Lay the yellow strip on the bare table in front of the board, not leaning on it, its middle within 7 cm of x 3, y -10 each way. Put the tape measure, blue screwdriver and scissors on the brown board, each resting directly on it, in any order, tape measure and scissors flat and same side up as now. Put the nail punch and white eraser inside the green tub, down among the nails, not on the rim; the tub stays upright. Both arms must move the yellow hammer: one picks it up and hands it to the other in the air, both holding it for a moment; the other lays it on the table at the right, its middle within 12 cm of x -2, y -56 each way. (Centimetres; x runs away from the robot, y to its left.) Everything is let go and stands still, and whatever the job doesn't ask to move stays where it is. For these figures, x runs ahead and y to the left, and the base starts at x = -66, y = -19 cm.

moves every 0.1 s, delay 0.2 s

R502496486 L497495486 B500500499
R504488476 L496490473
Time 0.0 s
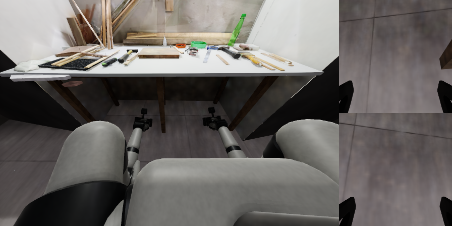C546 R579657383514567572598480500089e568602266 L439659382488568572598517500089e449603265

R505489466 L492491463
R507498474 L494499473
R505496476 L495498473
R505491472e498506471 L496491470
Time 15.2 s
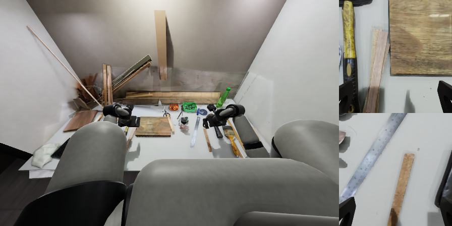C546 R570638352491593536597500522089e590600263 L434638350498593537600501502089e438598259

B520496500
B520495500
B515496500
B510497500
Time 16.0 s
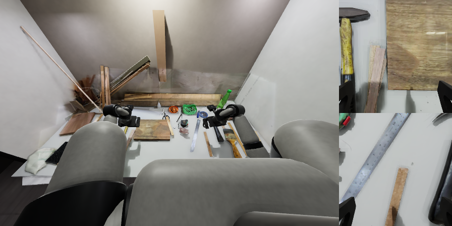C545 R571635351491593536597500523089e592597263 L436635349498593537600501502089e440595258

R485501505501498504492 L492506504499500500487
R471503510503495508492 L483512509499499500487
R462503513504493511500 L475515512498499501493
R478500509503495506500 L484507509
R482501510502497502492e489503505 L484506510500500501487e494490508
R473502512503497502492e482506508 L482510513501500500487e493489509
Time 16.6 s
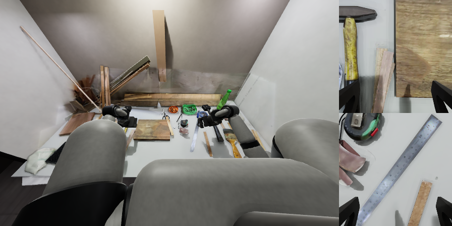C545 R560637354479590538595510530081e591596264 L430641351499594534600500504075e436591259

R459503512503496505495 L477515513500500500493
R472500508502497504500 L484508508
R479499511502499501492 L483506510501500501487
R472500514503500500492 L482510513503500500487
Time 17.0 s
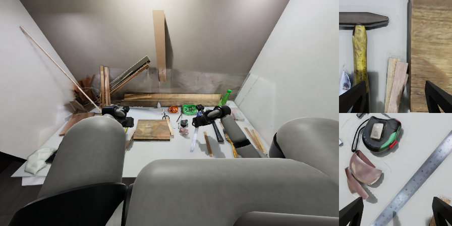C545 R550639357475589539593511534073e587598267 L424646355499594534600499504062e433587263

R461502515503500501495e467507511 L476514512502499501492
R474500510e473507506 L483508507
R473500509501501501492 L485506510503501501487
R470503509501501499492 L482509514505502500487
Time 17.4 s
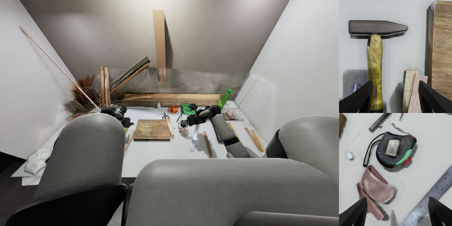C545 R540640362476587542593509535064e579599270 L417651359499593536600499505048e432583266

R460504511501501500495 L475514512504501501493
R474498510e471502505 L483508507
R477497512502502500492e468501505 L495499505
R469500511501503500492 L503497505
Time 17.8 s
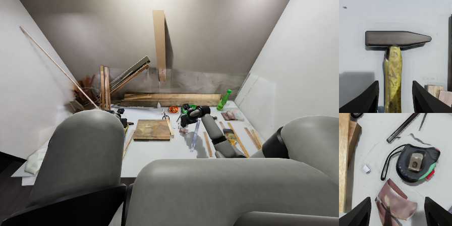C545 R529643365478588543594507533056e568600273 L409656362499591540600500504035e431581269

R460505510500502500495 L503498503
R473502507 L503498502
R476501509501502500491e471495504 L501499501
R472503512502503499491e465493505
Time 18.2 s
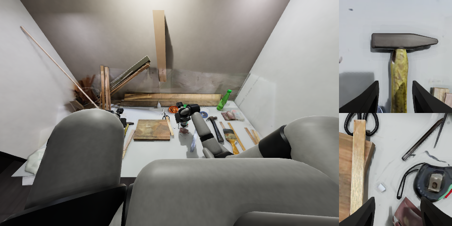C545 R518643369480587545595506531048e556600276 L408656363499591541600500504035e431580270

R461502511501501503495
R471503505 L501498501
R483505506501501499495e478493502 L500498501
R487508506501502498495e477494500
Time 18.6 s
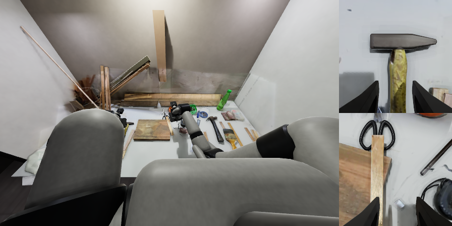C545 R507645373482587546596504529038e546597279 L409656363499591541600500503035e431580270

R482508504
R487509501
R493507502500501500500
R493504503e486495499
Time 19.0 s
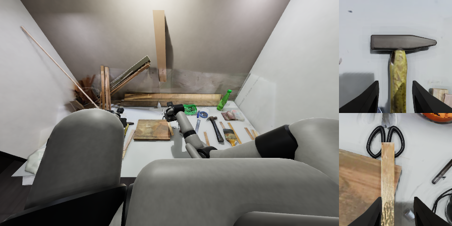C545 R502648375485587548596502528033e539595280 L409656364499591542600500503035e431580270

R493503503e485495499
R491503502
R491506500499500501500
R494505500
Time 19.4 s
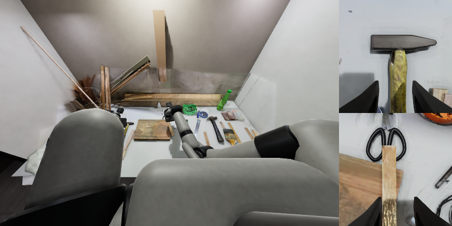C545 R500650377486586549596500527033e535593280 L409656364499591542600500503035e431580270

R496501501
R499498502
hold
hold
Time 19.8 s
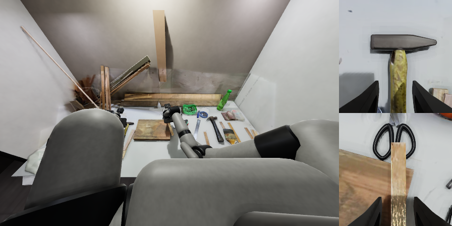C545 R498652376485587547596501528033e534593280 L409656364499591542600500503035e431580270

hold
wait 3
R500501502
R499503504
R499504503
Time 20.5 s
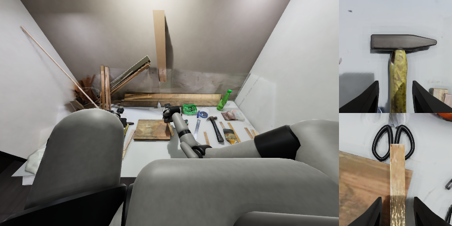C545 R498652376486587548596501527033e534592281 L409656364499591542600500503035e431580270

R498500506
R497499507
R498500505
R498501505
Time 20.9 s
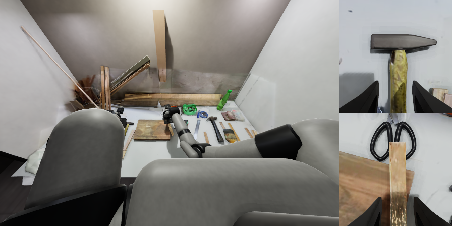C545 R498655377486587547596501527033e533591282 L409656364499591542600500503035e431580270

R498502506
R498500505501500500500
R498499506
R498501506
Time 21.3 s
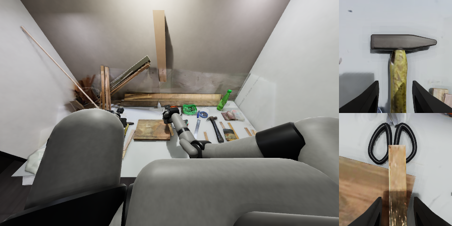C545 R498657379486587547596501526033e533589284 L409656364499591542600500503035e431580270

R499502505
R498500505
R498500506
R499500506
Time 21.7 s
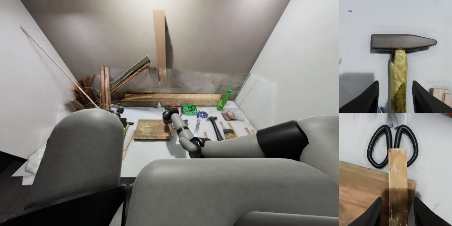C545 R497659380486587547596501526033e532587286 L409656364499591542600500503035e431580270

R499499504
R499498502
R499499502
R499500501
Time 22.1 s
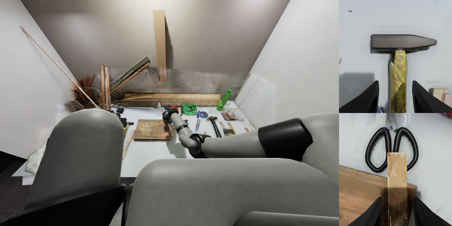C545 R497660381486587547596501526033e532585289 L409656364499591542600500503035e431580270

R500500501
R500499502
R500500502
R500501501
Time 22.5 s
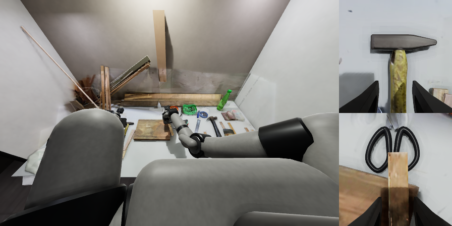C545 R497661381486587548596501526033e532585289 L409656364499591542600500503035e431580270

R500502500
R500500500
hold
hold
